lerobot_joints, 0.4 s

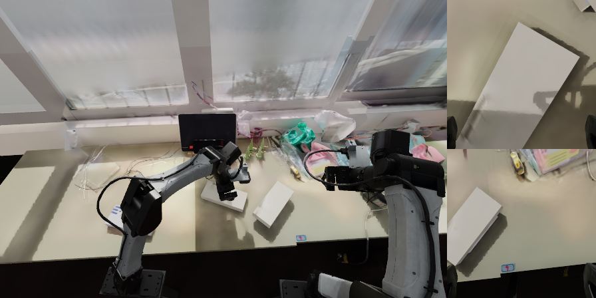R joints -14 76 98 -84 -7 -13, 270 -354 317, 47 1 -88, 2 -100 -1, 98. L joints -41 121 105 -60 8 35, 338 -11 115, 10 -26 -96, -97 -23 -3, 98. Camera -63 -13 836, 65 4 -76, 6 -100 0
{"right_j1.pos": -13.8, "right_j2.pos": 76.2, "right_j3.pos": 97.7, "right_j4.pos": -84.3, "right_j5.pos": -7.1, "right_j6.pos": -13.1, "right_grip.pos": 99, "left_j1.pos": -40.7, "left_j2.pos": 120.7, "left_j3.pos": 104.8, "left_j4.pos": -60.0, "left_j5.pos": 7.8, "left_j6.pos": 35.1, "left_grip.pos": 99}

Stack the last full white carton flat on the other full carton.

{"right_j1.pos": -13.8, "right_j2.pos": 76.2, "right_j3.pos": 97.7, "right_j4.pos": -84.3, "right_j5.pos": -7.1, "right_j6.pos": -13.1, "right_grip.pos": 100, "left_j1.pos": -27.3, "left_j2.pos": 124.8, "left_j3.pos": 110.2, "left_j4.pos": -70.5, "left_j5.pos": 11.6, "left_j6.pos": 75.9, "left_grip.pos": 100}
